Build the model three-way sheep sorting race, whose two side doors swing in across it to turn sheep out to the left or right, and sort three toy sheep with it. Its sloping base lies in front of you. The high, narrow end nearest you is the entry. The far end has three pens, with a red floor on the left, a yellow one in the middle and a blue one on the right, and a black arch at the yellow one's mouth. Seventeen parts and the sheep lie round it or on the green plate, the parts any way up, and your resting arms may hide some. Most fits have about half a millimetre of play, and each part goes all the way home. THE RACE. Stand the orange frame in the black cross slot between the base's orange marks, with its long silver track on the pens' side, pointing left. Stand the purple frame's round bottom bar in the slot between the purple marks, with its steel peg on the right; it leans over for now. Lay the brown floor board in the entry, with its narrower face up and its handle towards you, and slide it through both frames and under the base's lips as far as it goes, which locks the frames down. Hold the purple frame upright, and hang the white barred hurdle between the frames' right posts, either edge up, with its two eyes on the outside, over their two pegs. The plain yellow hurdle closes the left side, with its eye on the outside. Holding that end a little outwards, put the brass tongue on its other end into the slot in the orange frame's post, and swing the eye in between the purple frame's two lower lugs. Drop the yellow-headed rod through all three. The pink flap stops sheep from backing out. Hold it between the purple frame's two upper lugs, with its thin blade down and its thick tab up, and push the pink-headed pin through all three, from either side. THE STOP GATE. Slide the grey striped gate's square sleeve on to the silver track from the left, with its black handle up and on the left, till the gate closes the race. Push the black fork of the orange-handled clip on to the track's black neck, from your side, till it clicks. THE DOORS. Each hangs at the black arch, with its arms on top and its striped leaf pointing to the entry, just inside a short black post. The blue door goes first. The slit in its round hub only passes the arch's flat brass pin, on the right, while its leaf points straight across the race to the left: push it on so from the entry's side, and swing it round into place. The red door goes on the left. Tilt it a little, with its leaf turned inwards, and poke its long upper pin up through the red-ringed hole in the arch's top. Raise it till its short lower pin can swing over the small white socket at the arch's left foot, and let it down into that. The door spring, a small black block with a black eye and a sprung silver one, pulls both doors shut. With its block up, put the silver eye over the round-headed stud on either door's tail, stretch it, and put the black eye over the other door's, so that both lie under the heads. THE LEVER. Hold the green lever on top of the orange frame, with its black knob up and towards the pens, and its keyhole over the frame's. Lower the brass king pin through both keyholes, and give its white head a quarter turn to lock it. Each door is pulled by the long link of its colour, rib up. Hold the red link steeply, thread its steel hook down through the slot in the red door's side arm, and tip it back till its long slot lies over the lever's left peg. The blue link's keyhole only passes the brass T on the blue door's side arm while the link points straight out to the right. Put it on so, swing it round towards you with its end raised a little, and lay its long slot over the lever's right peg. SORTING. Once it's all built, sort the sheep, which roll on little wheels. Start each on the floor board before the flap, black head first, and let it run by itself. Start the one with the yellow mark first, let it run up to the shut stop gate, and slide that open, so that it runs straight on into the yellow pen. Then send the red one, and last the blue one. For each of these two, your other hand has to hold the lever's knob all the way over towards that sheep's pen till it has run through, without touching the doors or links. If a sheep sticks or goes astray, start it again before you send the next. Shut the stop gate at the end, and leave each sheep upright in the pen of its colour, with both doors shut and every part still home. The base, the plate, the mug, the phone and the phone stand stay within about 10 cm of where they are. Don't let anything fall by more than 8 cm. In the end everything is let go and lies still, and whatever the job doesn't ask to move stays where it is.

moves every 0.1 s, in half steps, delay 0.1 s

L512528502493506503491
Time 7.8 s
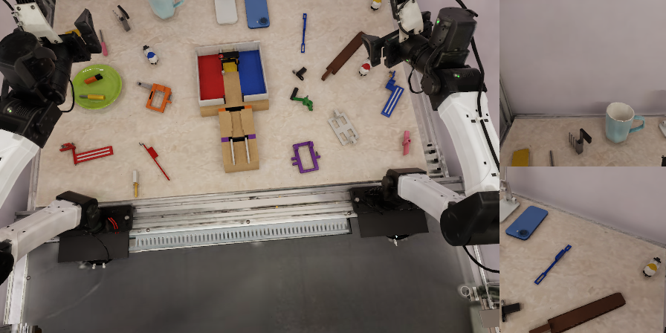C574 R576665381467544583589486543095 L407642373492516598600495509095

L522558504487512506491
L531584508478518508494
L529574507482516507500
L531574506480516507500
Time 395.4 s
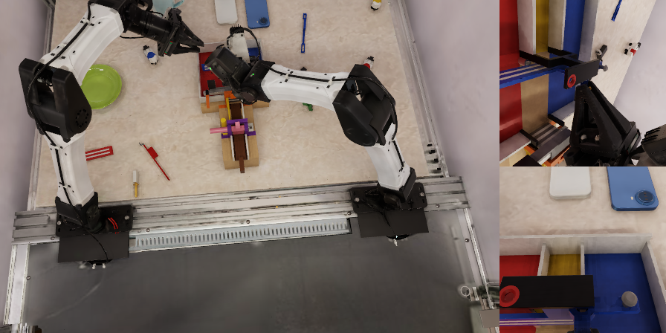C574 R492707389492561579599500511009 L469691388580560499557425532018

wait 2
R499500504
R501500506
R499500506
R499500504
hold
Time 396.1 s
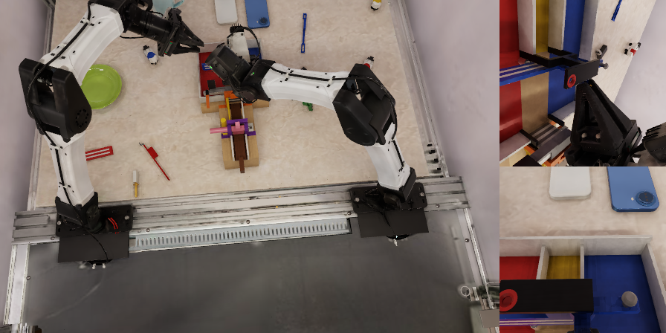C574 R492708390491562578599500511009 L469691388580560499557425532018

hold
hold
hold
R498500502
hold
R498500502502498502492
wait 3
R498500502502496502492
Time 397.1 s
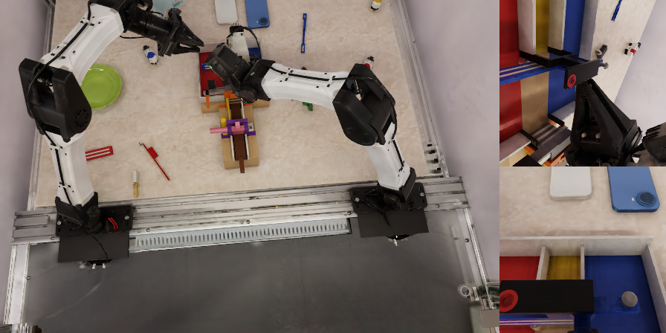C574 R492708390491562578599500511009 L469691388580560499557425532018

hold
R498500502502494502491
R498498502501494504492
R498498502501492504492
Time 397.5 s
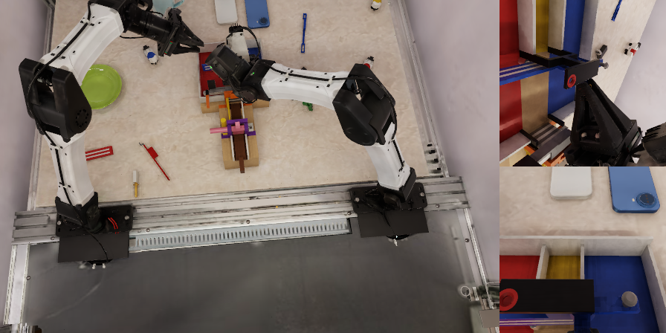C574 R492708390491561578599498513009 L469691388580560499557425532018

R498498500501490506491
R498496500501488506492
R498496500499486506491
R500496498497486506491
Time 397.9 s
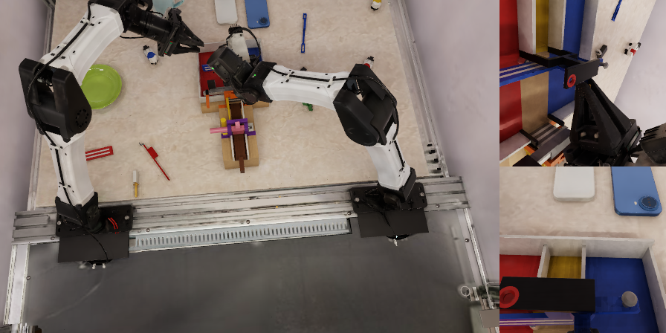C574 R492708390489560579599498515009 L469691388580560499557425533018

R498496498497486506491
R498496500497486506492
R496496499499484508491
R496494499499482508491
